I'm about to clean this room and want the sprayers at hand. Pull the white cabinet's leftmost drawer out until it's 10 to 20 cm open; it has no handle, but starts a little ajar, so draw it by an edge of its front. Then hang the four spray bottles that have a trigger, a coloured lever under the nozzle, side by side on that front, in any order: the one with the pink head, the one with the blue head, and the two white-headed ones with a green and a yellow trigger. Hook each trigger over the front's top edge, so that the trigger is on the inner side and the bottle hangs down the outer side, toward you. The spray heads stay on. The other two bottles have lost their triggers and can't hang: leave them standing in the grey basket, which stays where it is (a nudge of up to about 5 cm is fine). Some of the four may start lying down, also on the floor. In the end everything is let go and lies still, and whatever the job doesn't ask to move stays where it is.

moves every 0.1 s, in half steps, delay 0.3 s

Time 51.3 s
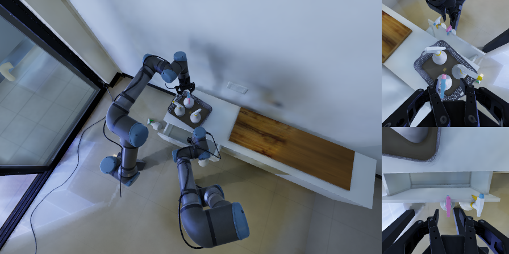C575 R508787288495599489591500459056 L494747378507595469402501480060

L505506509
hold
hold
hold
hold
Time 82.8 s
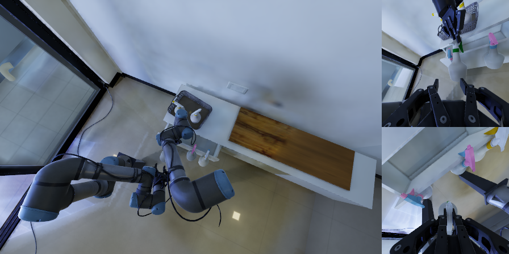C575 R469780291480586452559472424015 L444771250487564576581551472060

R539540532527454511490
R533534528521460506490
R526526521518470504490
R517516514510482503490
R508508505504492502490
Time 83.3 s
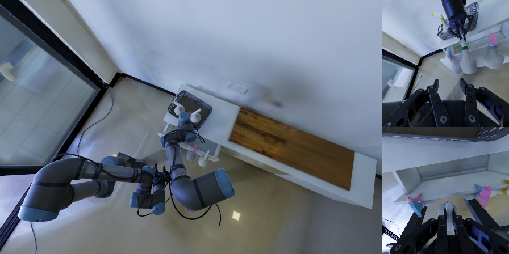C575 R479791299486594468587496450015 L444771250487564576581551472060

hold
hold
hold
hold
hold
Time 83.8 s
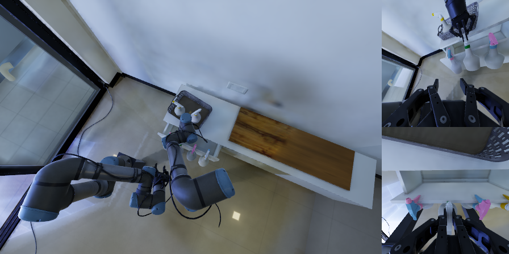C575 R482794301488595473592500460015 L444771250487564576581551472060

hold
R500512500507500495490
R500522500513500491490
R497530494517500490490
R493526489515500494490
R492524485517500492490
R492522485519498492490
R492520485521498490490
R492518485519498492490
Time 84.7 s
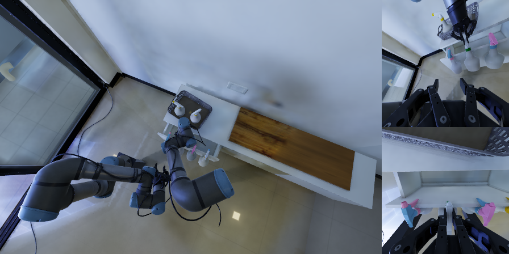C575 R481799300493598482591499460015 L444771250487564576581551472060

R493514489519500492490
R495512493517500492490
R496510496513500493490
R498506496508500497490
R498504496504500498540
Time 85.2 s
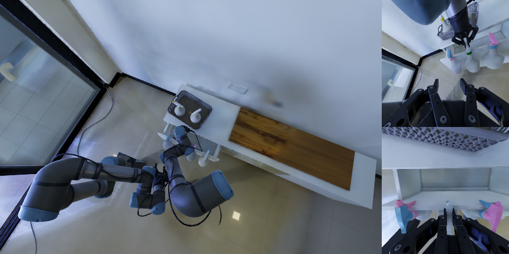C575 R480803298499600497592499460015 L444771250487564576581551472060

R498504496500500500540
R498482496498498498540
R498456498500498500532
R498434500502500500520
R496432500502500500508
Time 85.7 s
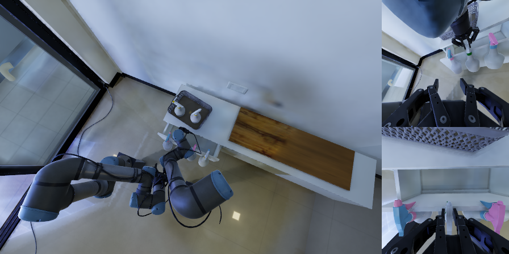C575 R480804297502600501591499460030 L444771250487564576581551472060

R496432500500500500531
R496430500500500500531
R496410500500500500531
R496388498500500500519
R496418500502498500507
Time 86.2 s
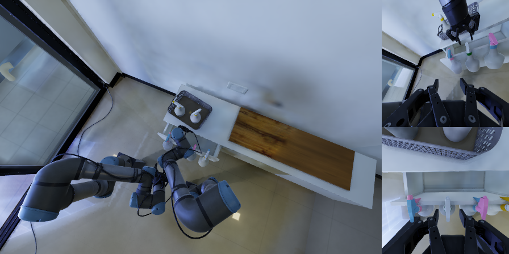C575 R480791297502600501592499460063 L444771250487564576581551472060

R496464500
hold
hold
hold
hold
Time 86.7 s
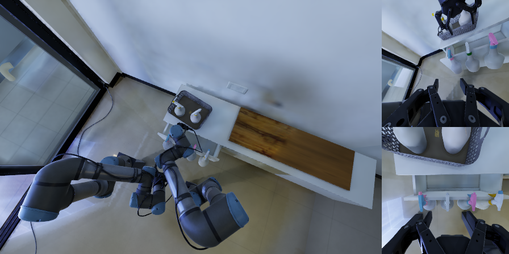C575 R479775297502600502592499460088 L444771250487564576581551472060

hold
hold
hold
hold
hold
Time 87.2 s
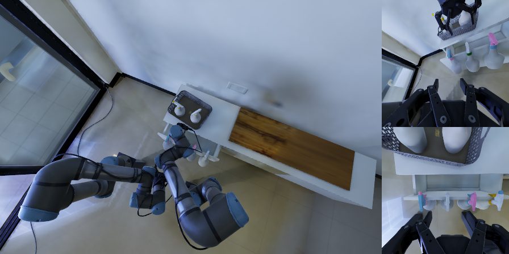C575 R479775297502600502592499460088 L444771250487564576581551472060

hold
hold
hold
hold
hold
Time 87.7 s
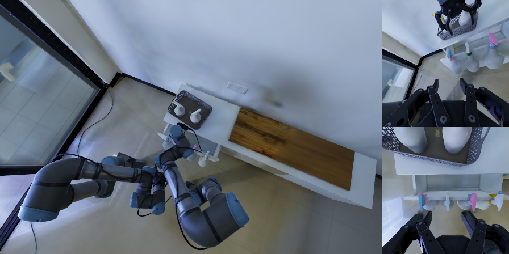C575 R479775297502600502592499460088 L444771250487564576581551472060

hold
hold
hold
hold
hold
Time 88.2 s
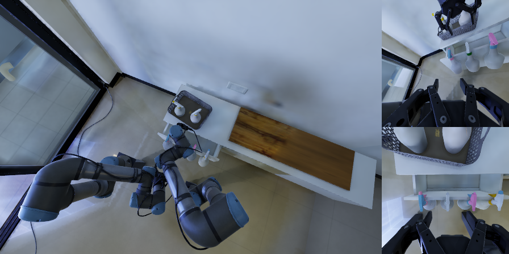C575 R479775297502600502592499460088 L444771250487564576581551472060

done
